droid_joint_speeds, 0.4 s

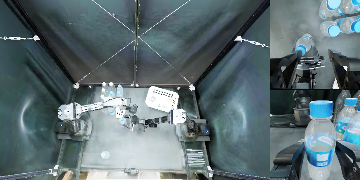R joints -6 30 28 1 -56 -1, 48 108 108, 9 99 -4, 100 -9 1, 49. L joints 14 6 -5 -1 90 23, 91 102 218, -1 1 -100, 99 -17 -1, 58. Camera -230 13 1252, 45 -1 -90, 1 -100 2

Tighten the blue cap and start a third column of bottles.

[-0.06, -0.01, 0.03, -0.04, -0.03, 0.02, 0.55, -0.06, 0.04, 0.00, -0.01, -0.04, -0.25, 0.07]
